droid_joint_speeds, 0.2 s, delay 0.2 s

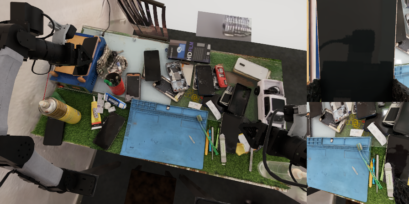R joints -10 77 88 -76 -28 -3, 296 -279 270, 45 40 -80, 8 -91 -41, 94. L joints 9 113 117 -74 24 1, 446 312 219, 36 -35 -86, -1 -93 38, 74. Camera 183 -2 746, 28 5 -96, 19 -98 0

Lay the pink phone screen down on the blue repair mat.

[0.13, -0.02, -0.31, 0.47, -0.34, 0.30, 0.00, -0.15, -0.32, -0.57, 0.52, 0.38, -0.34, 0.38]
